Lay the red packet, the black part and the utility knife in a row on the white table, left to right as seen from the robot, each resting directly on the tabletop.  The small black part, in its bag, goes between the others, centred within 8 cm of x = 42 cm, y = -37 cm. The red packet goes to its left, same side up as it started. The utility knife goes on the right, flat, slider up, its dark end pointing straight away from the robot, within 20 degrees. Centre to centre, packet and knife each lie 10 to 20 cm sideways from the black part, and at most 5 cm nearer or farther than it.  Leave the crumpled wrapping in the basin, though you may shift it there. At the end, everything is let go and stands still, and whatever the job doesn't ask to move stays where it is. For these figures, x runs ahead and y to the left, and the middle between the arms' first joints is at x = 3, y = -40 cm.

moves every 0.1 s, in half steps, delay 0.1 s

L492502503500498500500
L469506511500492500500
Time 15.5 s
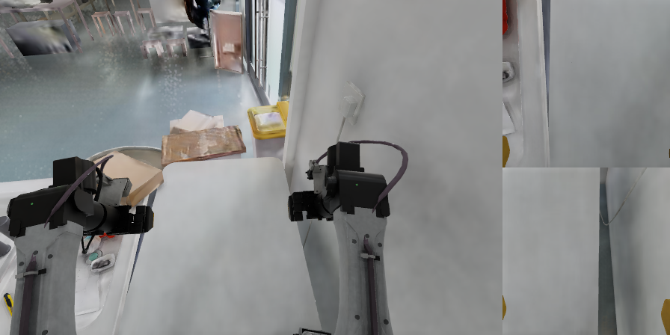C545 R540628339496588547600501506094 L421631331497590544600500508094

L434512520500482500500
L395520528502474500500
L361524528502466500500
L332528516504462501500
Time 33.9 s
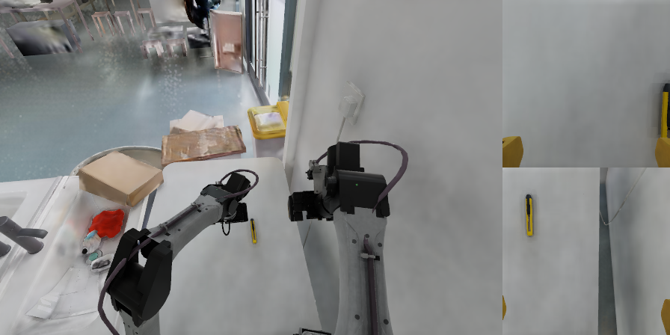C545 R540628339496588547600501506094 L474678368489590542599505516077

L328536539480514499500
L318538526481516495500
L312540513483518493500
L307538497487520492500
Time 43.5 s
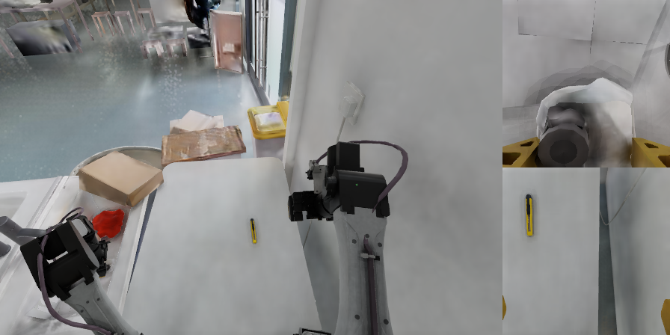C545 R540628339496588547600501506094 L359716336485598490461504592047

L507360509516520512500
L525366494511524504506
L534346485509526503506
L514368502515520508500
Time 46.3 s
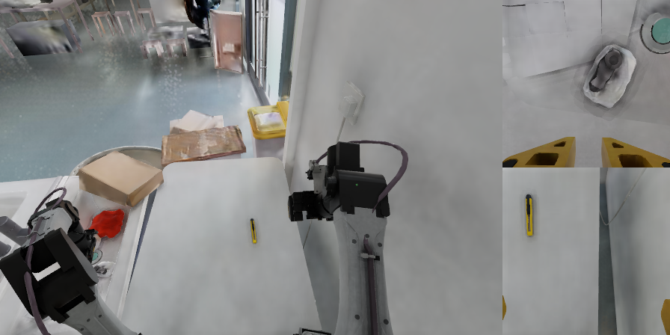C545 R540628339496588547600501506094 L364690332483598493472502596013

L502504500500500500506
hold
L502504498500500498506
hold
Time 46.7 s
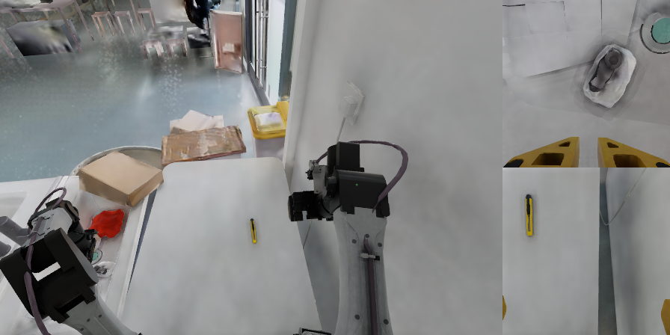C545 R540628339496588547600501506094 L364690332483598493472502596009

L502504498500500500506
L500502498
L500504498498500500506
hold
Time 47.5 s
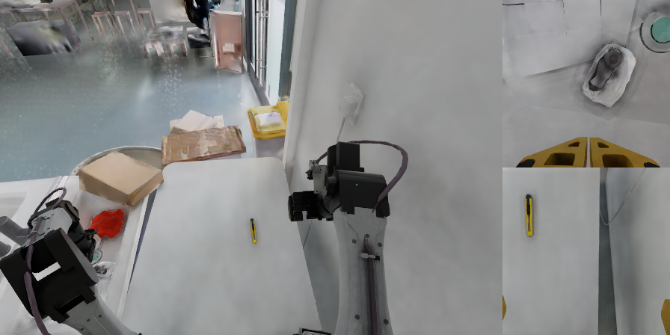C545 R540628339496588547600501506094 L365690332483598494472501596000

hold
L495522507502512498540
L488542516505524495540
L485564523506536489540
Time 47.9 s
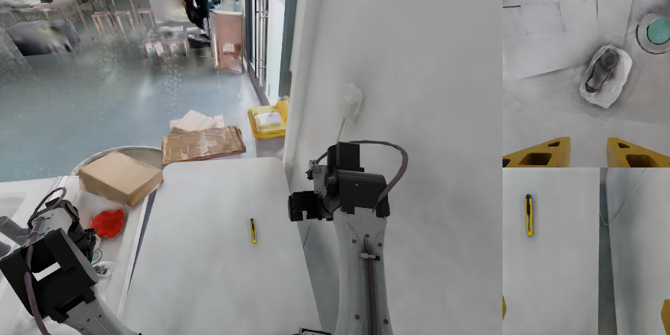C545 R540628339496588547600501506094 L363690334481598496474499597029

L493586517501542482535
L501578504499532482523
L498570500500526484506
L496560503502522488500
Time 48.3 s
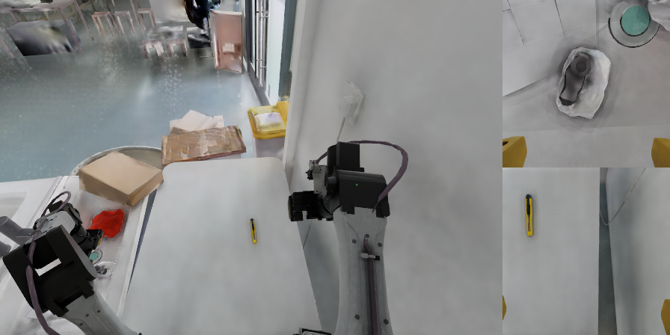C545 R540628339496588547600501506094 L361698339484599503491496599073

L496564503500520488500
L500560498500518488500
L499554496498512488500
L499546492498506490500
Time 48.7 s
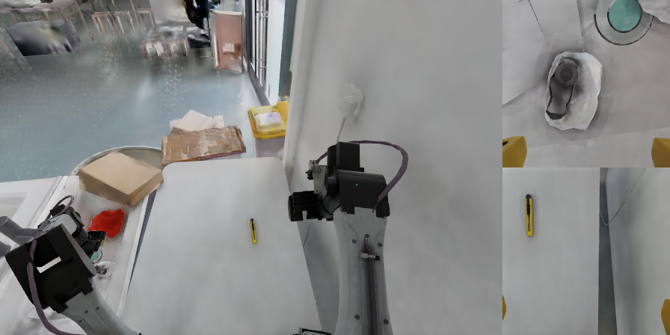C545 R540628339496588547600501506094 L360704341486599506500494600073

L499546492499504492500
L497542494499502494500
L498542490499500492500
L500546488496500490500
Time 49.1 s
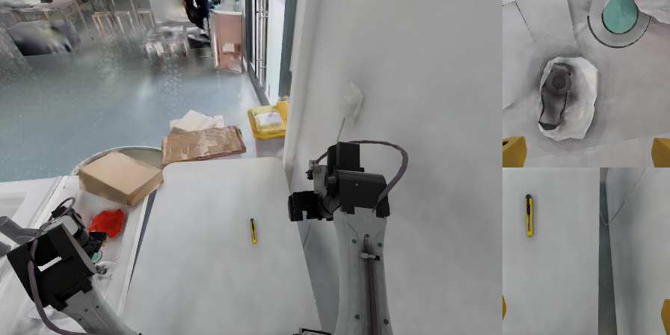C545 R540628339496588547600501506094 L359707342487599507502493600073

L502542488496500490500
L500534488497500492500
L500526490499500494500
L498524490499500494500
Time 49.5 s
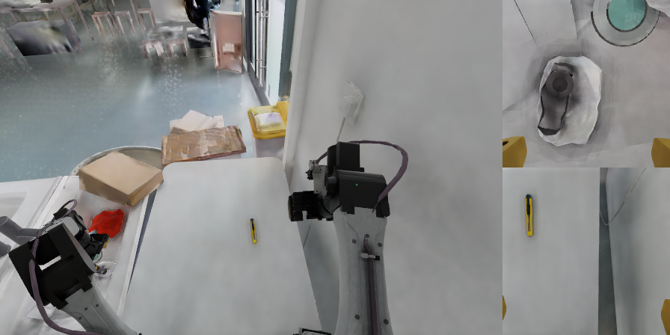C545 R540628339496588547600501506094 L359709342488599506502494600073

L500524490499500494500
L500526490499500492500
L502522490499500494500
L503516493
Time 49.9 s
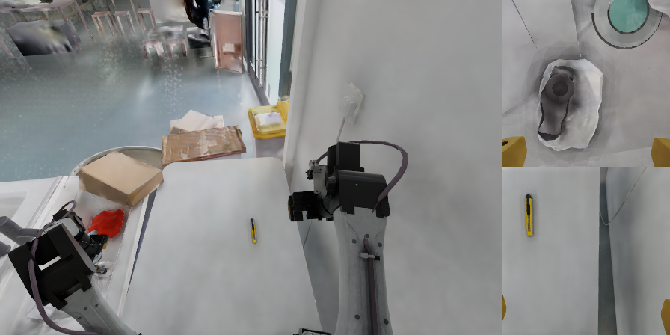C545 R540628339496588547600501506094 L359711341489599506502494600073

L504506497
L504504497
L504504497
L502502498
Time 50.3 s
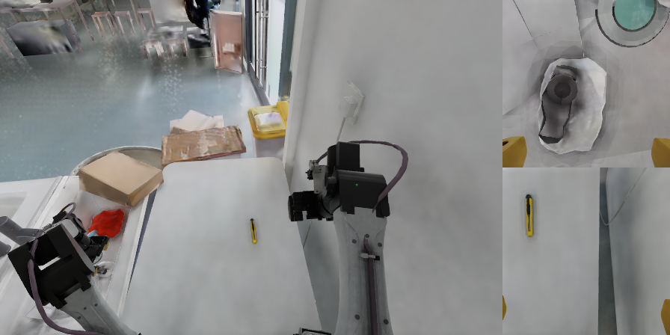C545 R540628339496588547600501506094 L359712341490599506502494600073

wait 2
L501506496496500499500
L503510493494500499500
L503510493494500499500
L503508491494502499500
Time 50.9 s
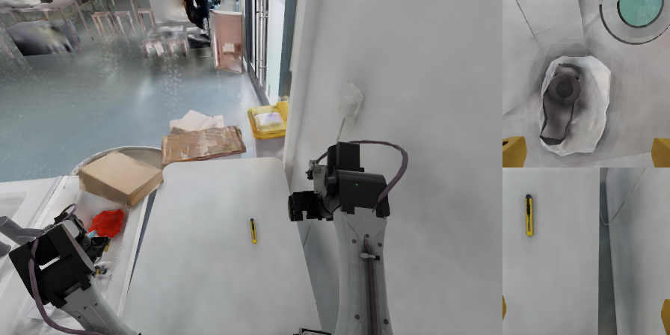C545 R540628339496588547600501506094 L360714340491599505502495600073

L502508490492502499500
L502506490492502499500
L502508488490502500500
L500508490490502500500
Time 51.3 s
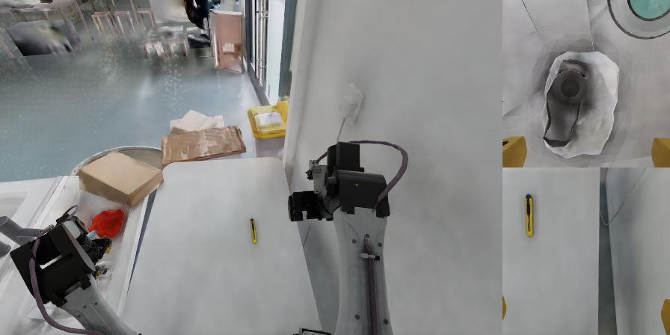C545 R540628339496588547600501506094 L361715339493600503503497600073

L499506492492500501500
L495506497494500503500
L492504501
L492506501
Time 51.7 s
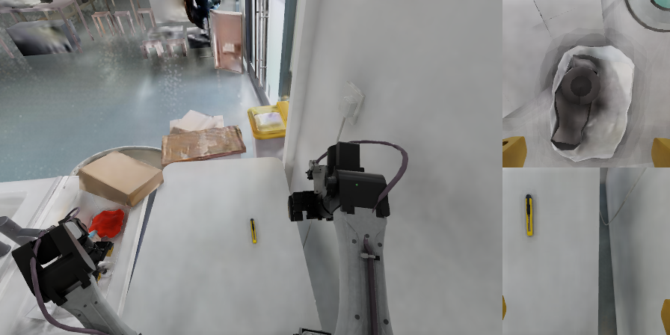C545 R540628339496588547600501506094 L362718337495600500503501600073

L492510503
L492512503
L494512501
L496512499
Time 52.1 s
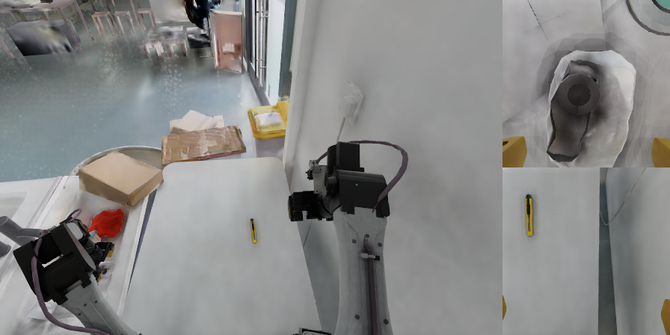C545 R540628339496588547600501506094 L361720338495600500503500600073

L498514498
L497516496
L499518496
L499518496
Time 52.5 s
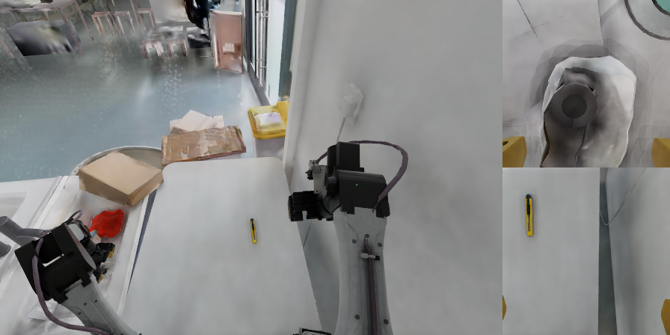C545 R540628339496588547600501506094 L361722338494600500503500600073

L499516496
L499516496
L499514496
L499514496
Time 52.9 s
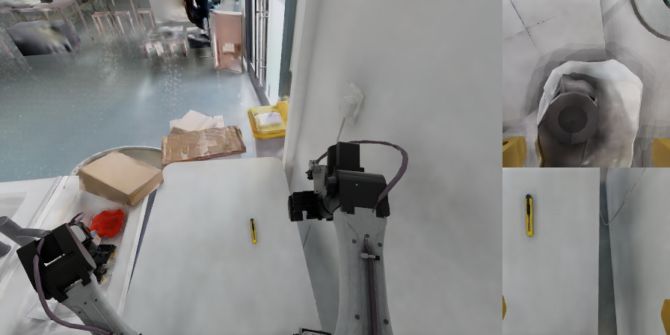C545 R540628339496588547600501506094 L361725338494600500503500600073

L499512496
L499512496
L499512496
L499514496
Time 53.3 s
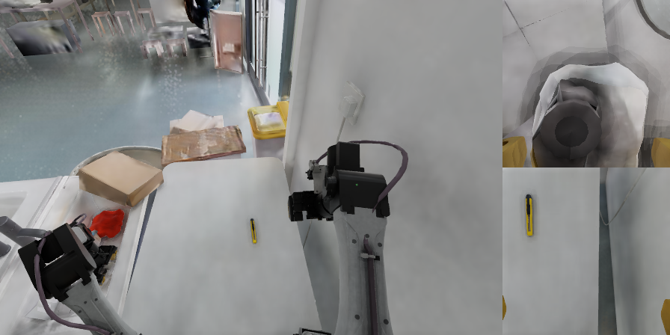C545 R540628339496588547600501506094 L361726338494600500503500600073

L499510496
L500500500500500500500
L500500500
hold
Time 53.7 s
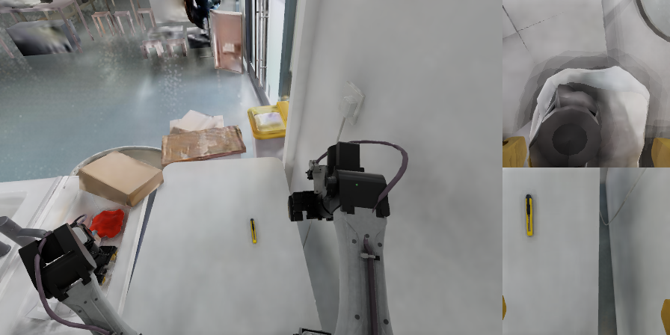C545 R540628339496588547600501506094 L361727338494600500503500600073

hold
L500496500
L500492500
L500492500500500500495
L500492500500500500495
L500492500500500500491
L500492500500500500491
L500492500500500500491
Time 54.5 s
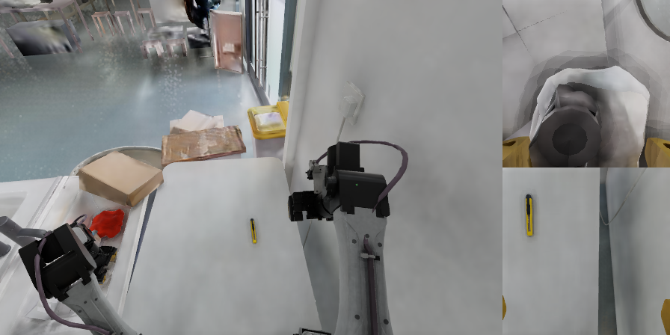C545 R540628339496588547600501506094 L361727338494600500503500600063

L498492500500500500491
L498492502500500502491
L497492505502500502491
L497492505502500502491
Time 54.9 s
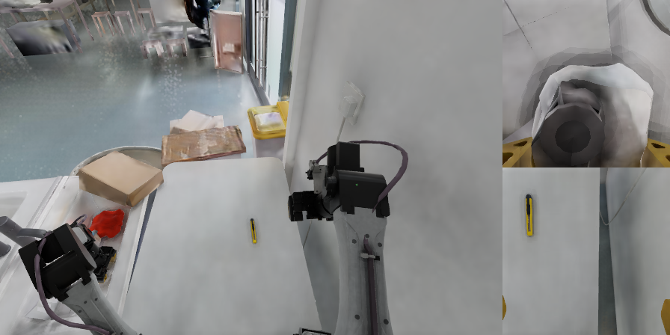C545 R540628339496588547600501506094 L361727337495600499503501600053

L496492503502500502495
L497492505502500502495
L496492503500500502495
L496492503500500502506
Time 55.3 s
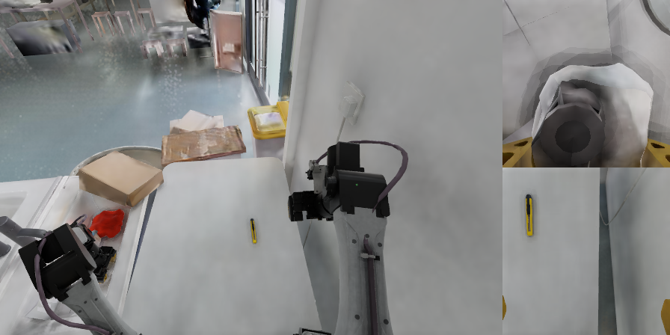C545 R540628339496588547600501506094 L361727337495600499503501600053

L497492505
L497492505
L497494505
L497492505
L497494505
L497494505
L497494505
L497494505
L497494505
L496494503
L494494503
L496496503
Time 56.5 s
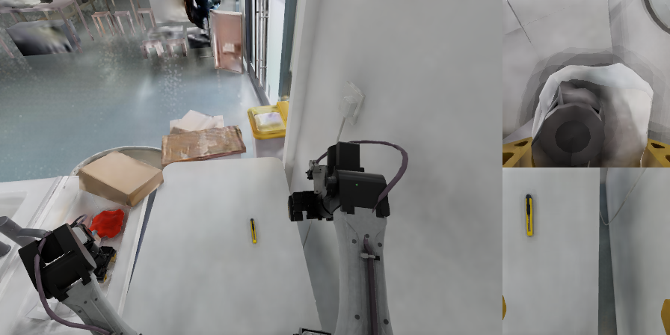C545 R540628339496588547600501506094 L361727337495600499503501600053

L496498503
hold
hold
hold
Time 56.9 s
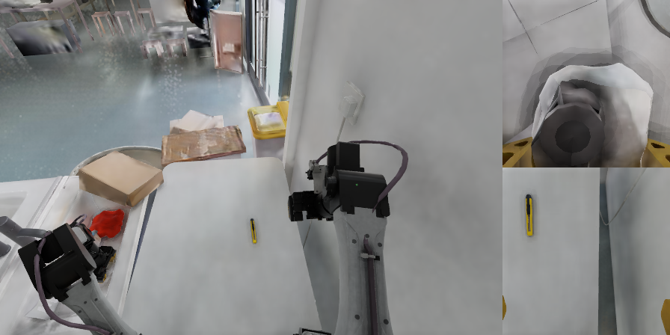C545 R540628339496588547600501506094 L361727337494600499503501600053

L498470500
L498440498
L501398494502504502500
L503370493505508503500
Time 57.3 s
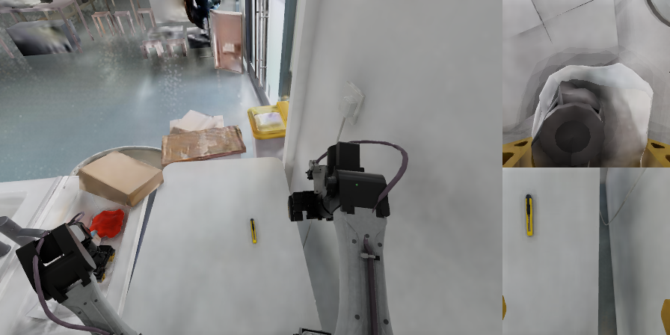C545 R540628339496588547600501506094 L362721336496600498503502600053

L516362483507514503500
L525366476505518503500
L534376469502520502500
L539384466502520500500
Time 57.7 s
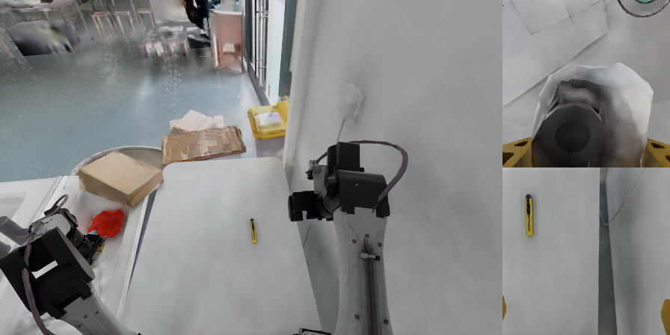C545 R540628339496588547600501506094 L365696333493600500509500600053

L525432480502516498500
L509474495502510498500
L502508502499506496500
L506518499497504494500
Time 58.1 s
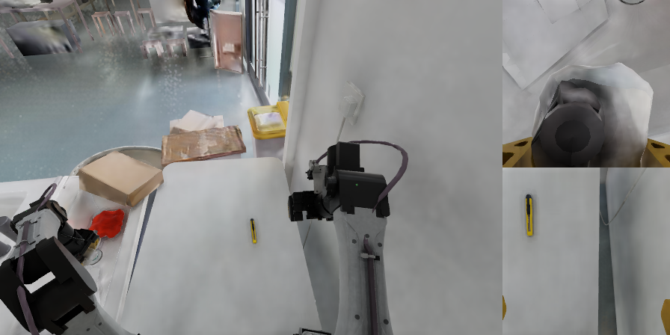C545 R540628339496588547600501506094 L368682330491600502516499599053

L506518499497502494500
L506518499497502494500
L504518499497502494500
L504518499497500494500
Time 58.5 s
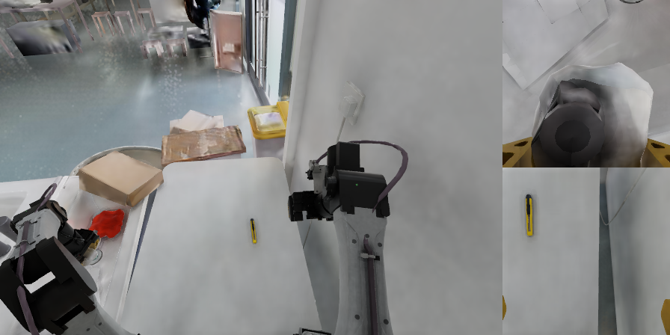C545 R540628339496588547600501506094 L369682330491600502517499599053

L504518499
L504516499
L504512497
L502506498
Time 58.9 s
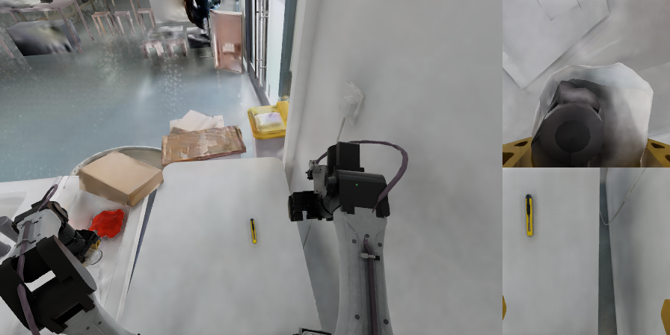C545 R540628339496588547600501506094 L369684330493600501517500599053

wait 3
L507502505500504500500
L526504524500516500500
L553504553500532502500
L589506581503550504500
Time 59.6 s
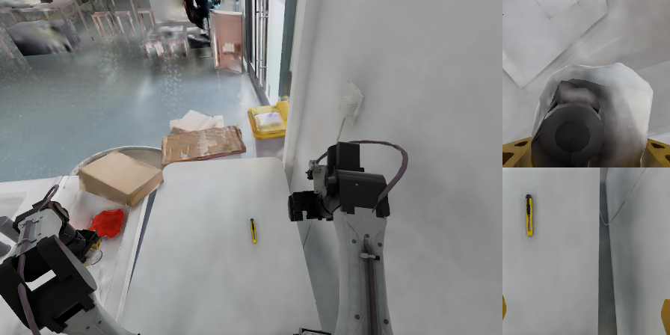C545 R540628339496588547600501506094 L370684331494600501519500598053

L623508602503568506500
L652510604503580506500
L677510598503588506500
L698508587505594505500
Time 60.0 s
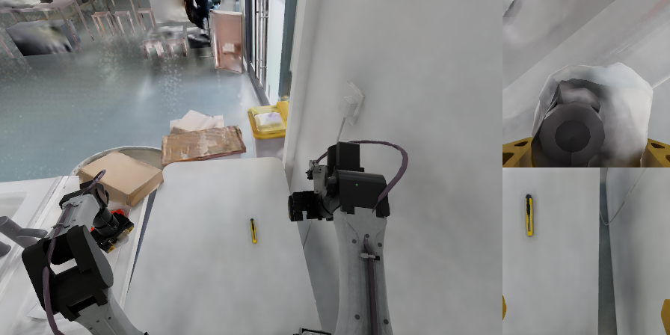C545 R540628339496588547600501506094 L391685349493600506553499584053

L711506571505598505500
L716502552507598507500
L713500530509596507500
L702498509509590505500
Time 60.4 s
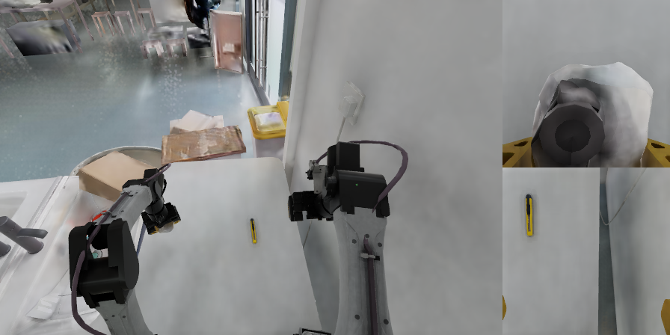C545 R540628339496588547600501506094 L427687362495599512589499545053

L681494492509582505500
L651490485509570505500
L616488480509554503500
L574486484508536501500
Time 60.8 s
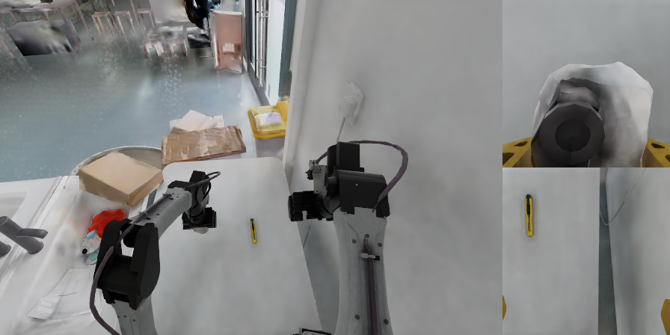C545 R540628339496588547600501506094 L457689362499599515600500503053

L535484491508520501500
L513484494508510501500
L506482497508506499500
L506480497506506499500
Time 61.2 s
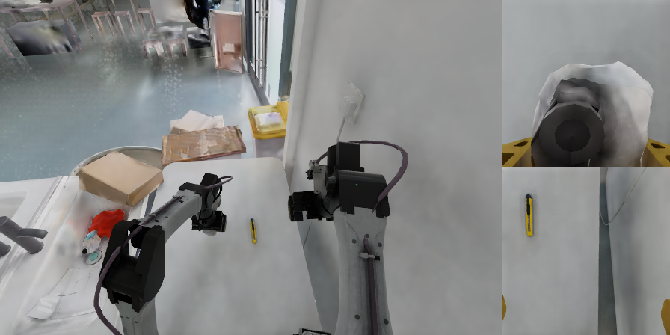C545 R540628339496588547600501506094 L463690361501599516600500492053

L506478499508504499500
L506478499508504499500
L506480497506504499500
L506486499
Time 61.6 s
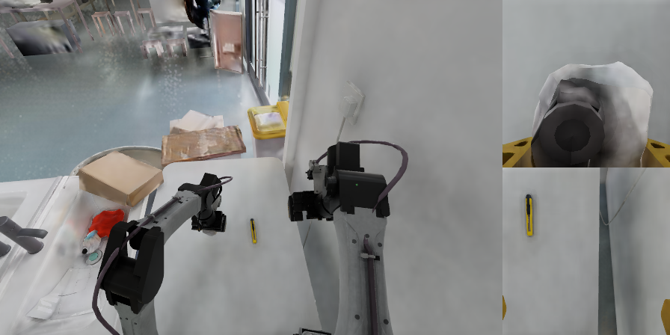C545 R540628339496588547600501506094 L464688360501599517600500491053

L504494499
hold
hold
L503524506
L506546511
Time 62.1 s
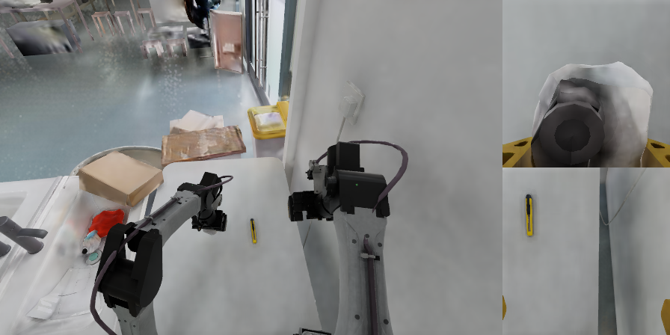C545 R540628339496588547600501506094 L464687361502598519599500490053

L508568513
L507588509492498503500
L505596503488498504500
L502590500488498504500
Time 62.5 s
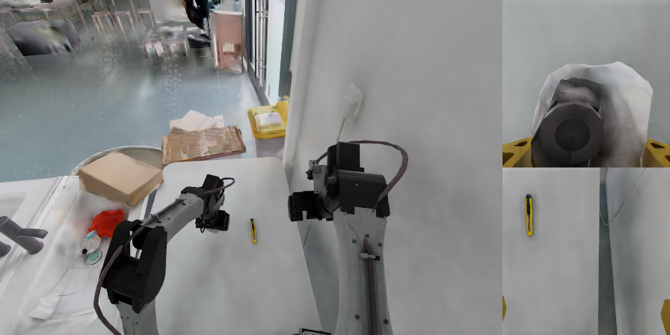C545 R540628339496588547600501506094 L466693365503597523599499489053

L498570498490496504500
L497558494490496504500
L497552492490496504500
L495550493490496504500
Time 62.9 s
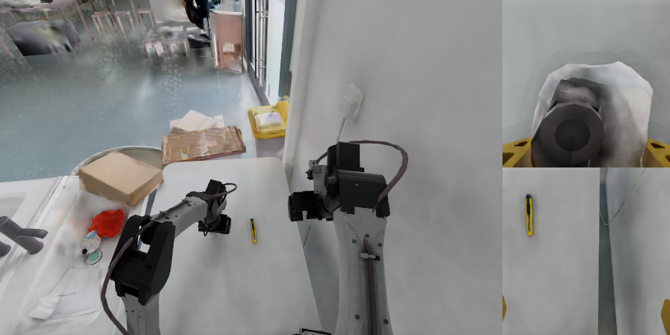C545 R540628339496588547600501506094 L467699365503597522599500489053

L495546491490496504500
L495544491492496503500
L495540493492496503523
L495538491490496504523
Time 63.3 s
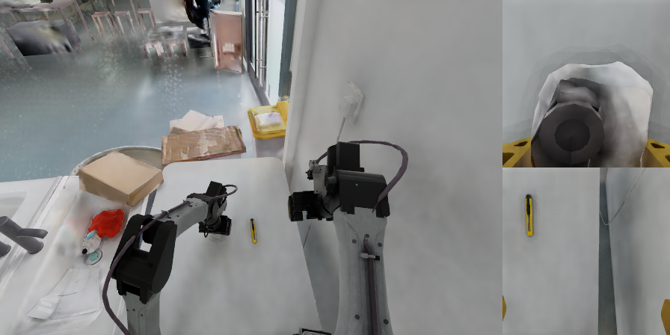C545 R540628339496588547600501506094 L467701365503597523599500489058

L495536491490496504512
L495536493490496504500
L495536493490496504500
L495534493490496504500
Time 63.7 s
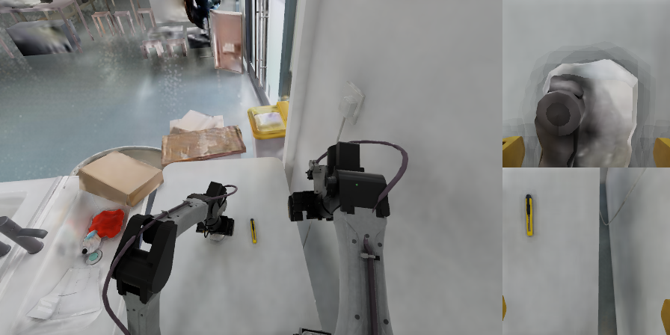C545 R540628339496588547600501506094 L467702365503597522599500489075

L491492491502494502500
L489442492516492500500
L483394478532488499500
L482348476546486497500
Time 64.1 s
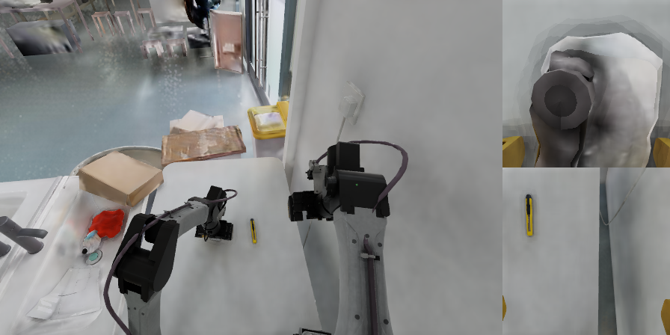C545 R540628339496588547600501506094 L465704362501598520600501491075

L481332467550486496500
L477342457548484497500
L481402467532488499500
L487450484518490501500
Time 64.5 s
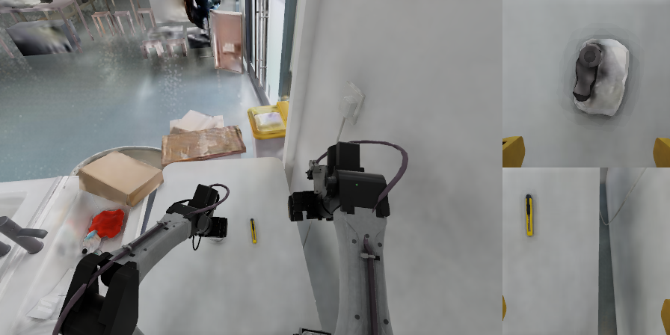C545 R540628339496588547600501506094 L463679356501590544600500497075

L491488495506494501500
L493496497
L496492501
L496490501
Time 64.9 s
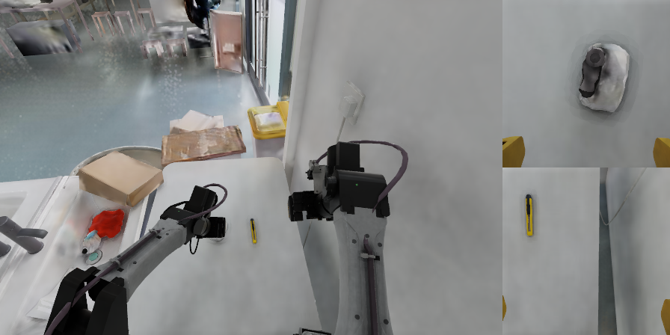C545 R540628339496588547600501506094 L462677354500588547600500500075

L496490501
L496490501
L498490500
L498492500
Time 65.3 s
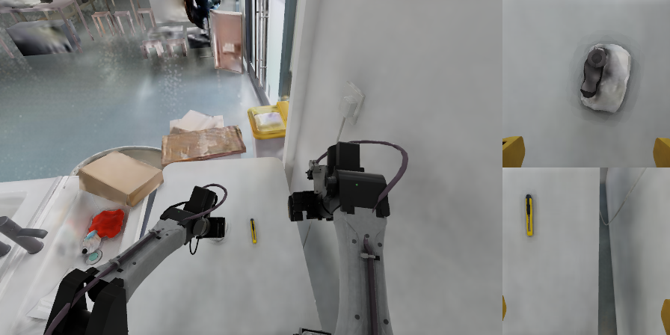C545 R540628339496588547600501506094 L462676354499588548600501500075

L498496500
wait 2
L493500505
L473498522498496500500
L444494543498490500500
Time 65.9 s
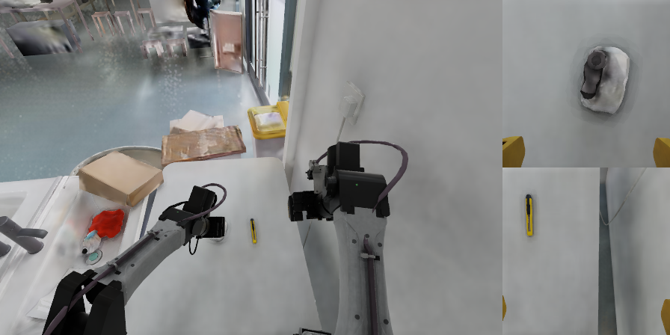C545 R540628339496588547600501506094 L461676355499587548600500501075

L405490569498484500500
L374490590498482500500
L343492595498482498500
L311496588498482498500
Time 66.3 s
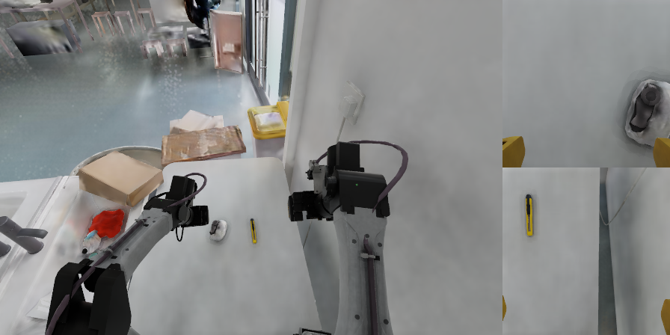C545 R540628339496588547600501506094 L443674364492587548599501515075

L285498574500484498500
L266500554500484498500
L258506529502486498500
L258510505504486497500
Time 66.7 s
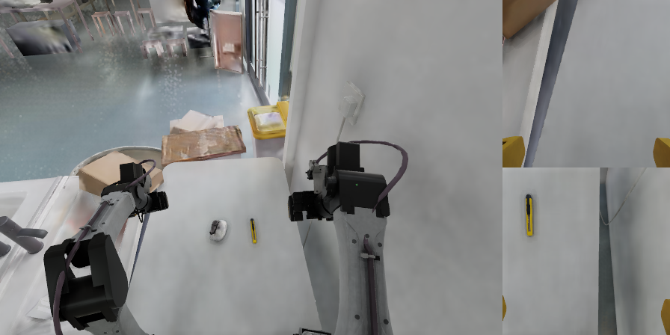C545 R540628339496588547600501506094 L403673374482587546594501534075

L270514481504490497500
L294516465502492500500
L328516460504496499500
L369514466504500499500
